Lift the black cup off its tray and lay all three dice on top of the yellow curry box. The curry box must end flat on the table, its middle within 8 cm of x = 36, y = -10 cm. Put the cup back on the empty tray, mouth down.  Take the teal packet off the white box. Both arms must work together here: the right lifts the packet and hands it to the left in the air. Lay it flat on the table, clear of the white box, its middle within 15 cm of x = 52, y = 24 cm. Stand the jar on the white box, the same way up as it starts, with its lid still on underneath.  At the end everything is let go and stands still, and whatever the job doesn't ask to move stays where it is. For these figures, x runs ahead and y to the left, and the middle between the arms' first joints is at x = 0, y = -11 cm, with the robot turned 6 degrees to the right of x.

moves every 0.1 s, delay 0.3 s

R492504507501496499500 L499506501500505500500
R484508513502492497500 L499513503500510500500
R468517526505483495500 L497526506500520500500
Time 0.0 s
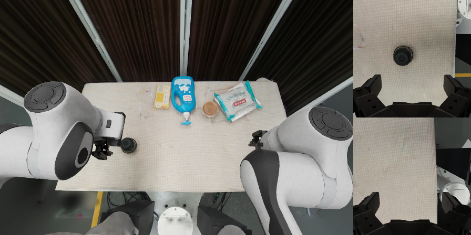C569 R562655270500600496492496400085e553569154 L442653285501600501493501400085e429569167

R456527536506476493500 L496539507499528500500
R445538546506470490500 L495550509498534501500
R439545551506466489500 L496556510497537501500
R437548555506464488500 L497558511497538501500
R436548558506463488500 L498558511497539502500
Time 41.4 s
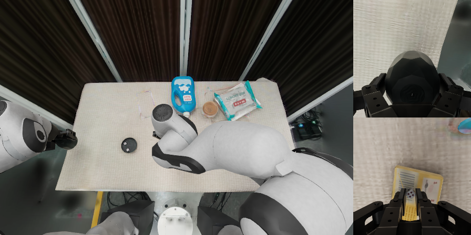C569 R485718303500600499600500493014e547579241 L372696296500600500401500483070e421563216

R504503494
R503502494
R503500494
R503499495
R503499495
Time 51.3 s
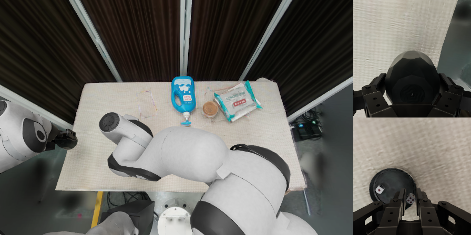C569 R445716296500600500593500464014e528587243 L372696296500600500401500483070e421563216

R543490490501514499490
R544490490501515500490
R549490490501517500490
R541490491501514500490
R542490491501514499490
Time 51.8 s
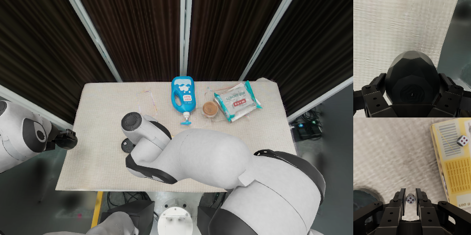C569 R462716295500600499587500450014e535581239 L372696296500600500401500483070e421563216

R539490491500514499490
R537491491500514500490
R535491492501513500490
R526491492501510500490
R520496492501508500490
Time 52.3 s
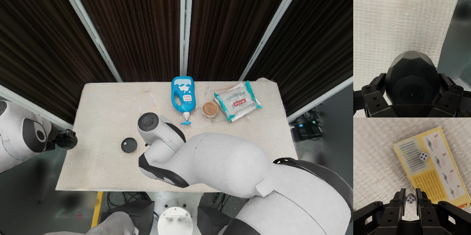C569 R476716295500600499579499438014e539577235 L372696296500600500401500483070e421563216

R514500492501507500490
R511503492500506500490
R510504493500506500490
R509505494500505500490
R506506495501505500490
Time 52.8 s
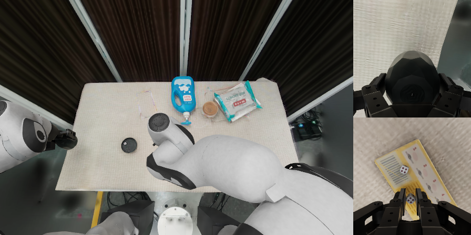C569 R483716295500600499574500433014e541575233 L372696296500600500401500483070e421563216

R504507495501504500490
R502508495500503500490
R501507496
R500506497
R500504497
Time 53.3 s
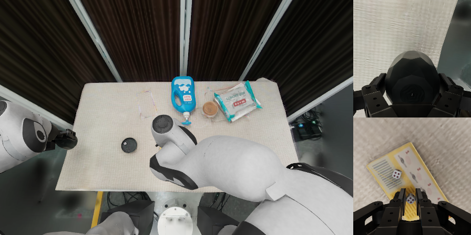C569 R485718294499600500572500431014e542575233 L372696296500600500401500483070e421563216

R500503498
R500502498
R500502498
R500502498
R500502498
R500502498
R501502498
R501501499
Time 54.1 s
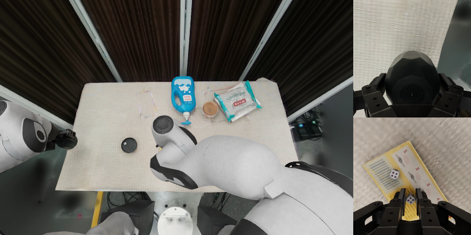C569 R486719294499600499572500431014e542575234 L372696296500600500401500483070e421563216

hold
hold
hold
R501500500501500499514
R501500500501500499507
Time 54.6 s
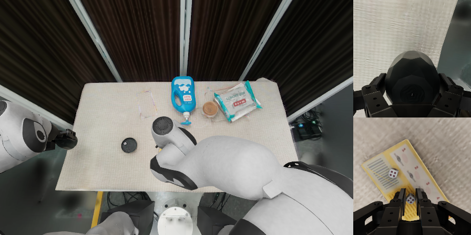C569 R485720293499600499571500429014e541575234 L372696296500600500401500483070e421563216

R501500500500500500507
hold
hold
hold
hold
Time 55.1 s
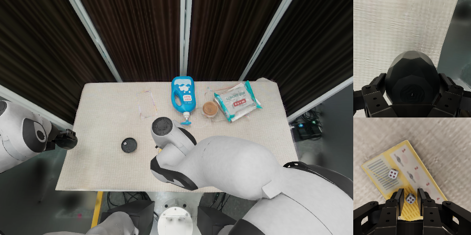C569 R486720293500600500571500429021e541575233 L372696296500600500401500483070e421563216

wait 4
R497490500
R494480500
R480477501500511500500
R468476503500521500500
R453479505500532499500
R440484505499538498500
R432490506498541498500
R429497508498543499500
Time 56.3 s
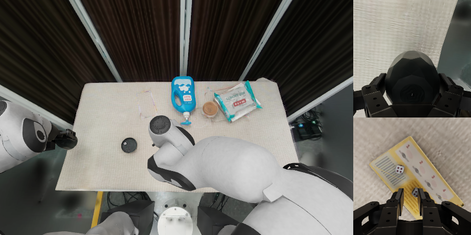C569 R481717294498600501562502421021e540575233 L372696296500600500401500483070e421563216

R428502511497544499500
R429505512497544499500
R430505513497543499500
R430504513497543500500
R439504512497537499500
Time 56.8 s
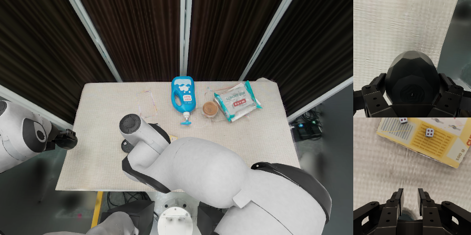C569 R458712295499600502513502401021e530579233 L372696296500600500401500483070e421563216

R448504510498532499500
R462506508498523499500
R473508506498515499500
R482511503498509499500
R488512502498505499500
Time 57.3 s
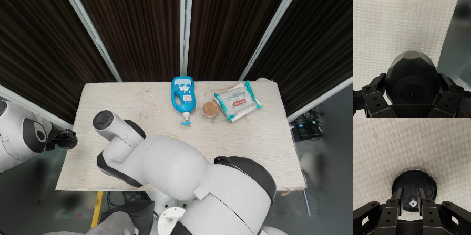C569 R437715299499600502466501406021e517588237 L372696296500600500401500483070e421563216

R490507501498503499500
R490502500499503499500
R490497500
R490495500
R490494499
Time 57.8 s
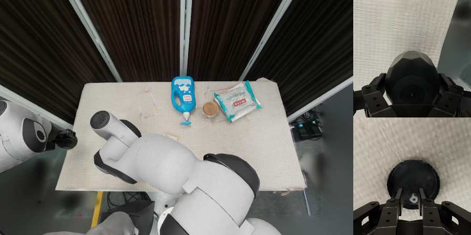C569 R434720300500600501458500409021e514593239 L372696296500600500401500483070e421563216

R491494499
R491495499
R491495499
R491495499
R491495499
R491495499
R493496499
R495497499
R498499500
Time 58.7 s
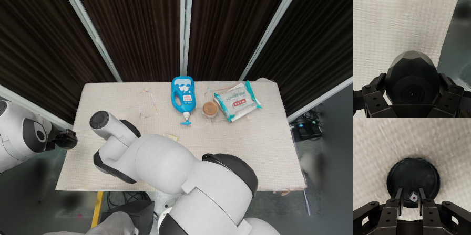C569 R433720300500600501457501410021e513594239 L372696296500600500401500483070e421563216

hold
R501501501
hold
hold
hold
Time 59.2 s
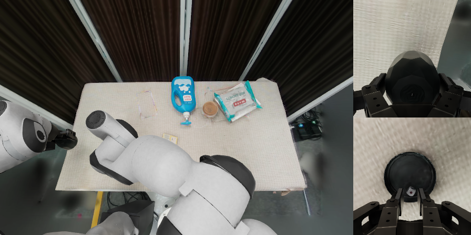C569 R431719300500600501456501410021e512594238 L372696296500600500401500483070e421563216

hold
R501502499
R502503499
R502505499
R501506499
R501506500
R500506500
R500506501
R499506501
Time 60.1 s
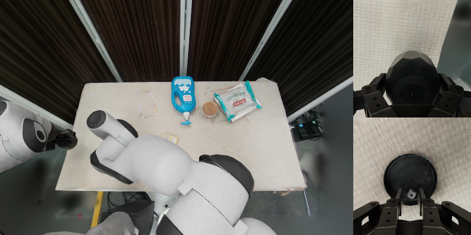C569 R432720299501600500456500410021e512595238 L372696296500600500401500483070e421563216

R499507501
R498507501
R498505502
R497503502
R497501503
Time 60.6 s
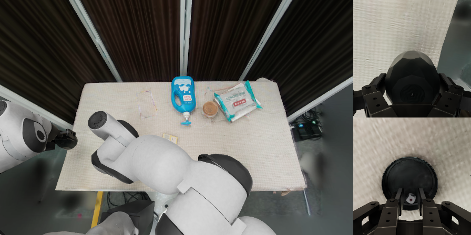C569 R433722299502600499456500410021e511596239 L372696296500600500401500483070e421563216

R497501503
R497501503
R497501502
R497501502
R497501502
R497501502
R498501502
R499501502
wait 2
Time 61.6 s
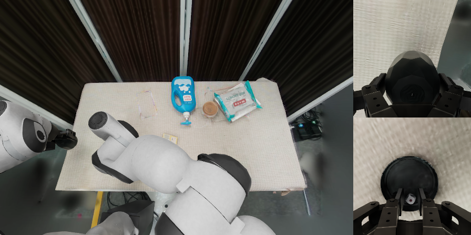C569 R432723299501600499456500410021e511596239 L372696296500600500401500483070e421563216

hold
hold
hold
hold
hold
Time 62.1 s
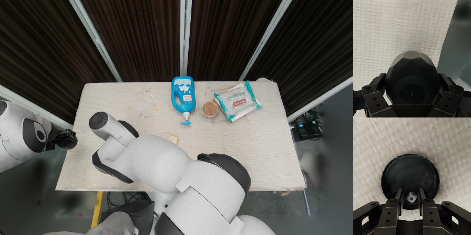C569 R432723300500600500456500410021e511597239 L372696296500600500401500483070e421563216

R501500499500499500479
R501500499500499500479
R501500499500499500481
R502501499500499500486
R502500499500499500486
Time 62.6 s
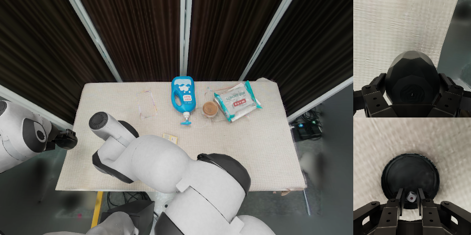C569 R432723300500600500456500410017e511597239 L372696296500600500401500483070e421563216

R502500499500499500486
R502500499
R502500499
R502500499
R502500499
R502489498
R503479498
R513471494
R524464490
R538469485
R549476482
R555484480
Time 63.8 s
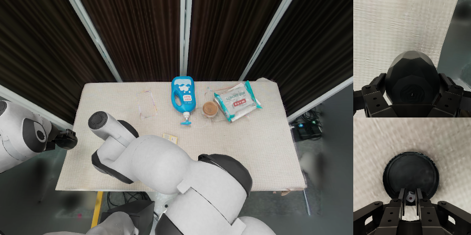C569 R432721300500600501456501410014e512595238 L372696296500600500401500483070e421563216

R543489482
R542491481
R542491480
R545490479
R538490483
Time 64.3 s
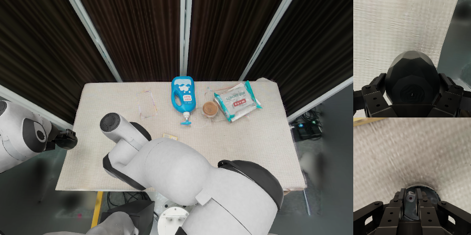C569 R447716296501600501456502410014e519585234 L372696296500600500401500483070e421563216

R540489483
R541488483
R546489481
R537489484
R539489484
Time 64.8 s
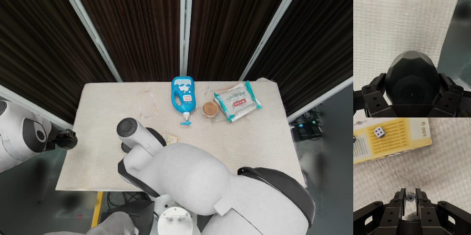C569 R461716292501600501456501410014e526579230 L372696296500600500401500483070e421563216

R537490484
R536490485
R533491486
R524491490
R517495492
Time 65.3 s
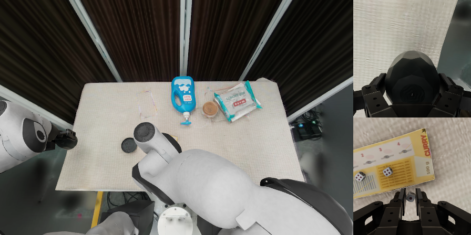C569 R474716287501600500456501410014e532574226 L372696296500600500401500483070e421563216

R512499494
R510502495
R509503496
R509504498
R506505499
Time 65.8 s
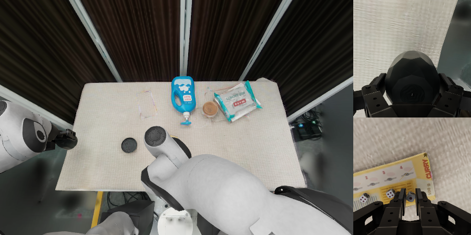C569 R482716284501600500456501410014e535571223 L372696296500600500401500483070e421563216

R504506500
R502507501
R501506502
R501505502
R500504503
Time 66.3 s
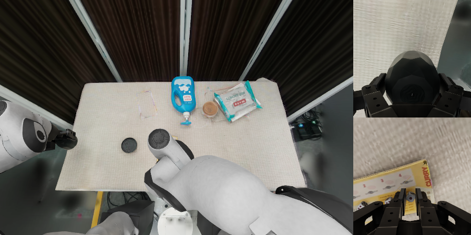C569 R484718283501600501456501410014e535571223 L372696296500600500401500483070e421563216

R500503503
R500503503
R500503503
R500503503
R500503503
R500502503
R499501502
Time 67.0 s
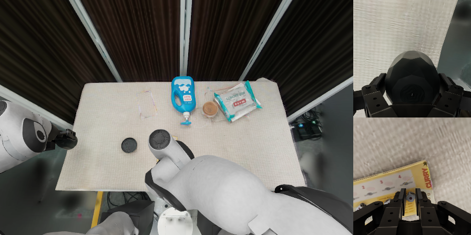C569 R484719283500600501456501410014e535572224 L372696296500600500401500483070e421563216

R498500502
R497499502
R497499502
R497499501
R497499502
